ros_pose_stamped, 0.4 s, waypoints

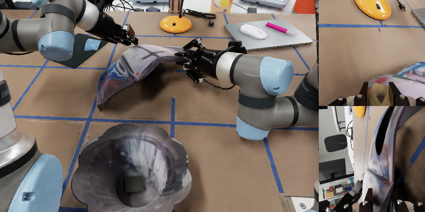R 507 -15 87, 67 66 -34, -33 -15 -93, 22. L 611 152 76, 45 -57 -69, -36 -82 44, 30. Camera -68 11 481, 68 5 -73, 6 -100 -1
right_pose: {position: {x: 0.5068, y: -0.0146, z: 0.0866}, orientation: {x: -0.734, y: 0.365, z: -0.189, w: 0.540}}
right_gripper: {position: 0.0218}
left_pose: {position: {x: 0.6111, y: 0.1524, z: 0.0756}, orientation: {x: 0.911, y: -0.114, z: 0.282, w: 0.277}}
left_gripper: {position: 0.0304}

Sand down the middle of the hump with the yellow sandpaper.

right_gripper: {position: 0.0003}
left_pose: {position: {x: 0.6156, y: 0.1558, z: 0.0721}, orientation: {x: 0.912, y: -0.104, z: 0.274, w: 0.286}}
left_gripper: {position: 0.0000}
